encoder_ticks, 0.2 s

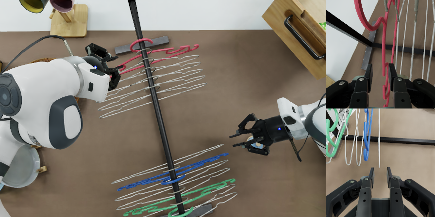R joints 9 5 -14 -123 47 98 -130, 470 -237 166, -23 73 -64, 95 30 -1, 28. L joints -18 13 -2 -102 -19 147 65, 712 145 260, 48 -34 -81, -85 -41 -33, 27. Camera 467 2 874, 16 0 -99, -2 -100 0
2147,2102,1890,651,2586,3167,565,28,1841,2196,2023,891,1837,3719,2788,27

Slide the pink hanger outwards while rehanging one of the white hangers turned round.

2156,2099,1900,625,2597,3195,556,28,1831,2239,2021,919,1849,3739,2768,28
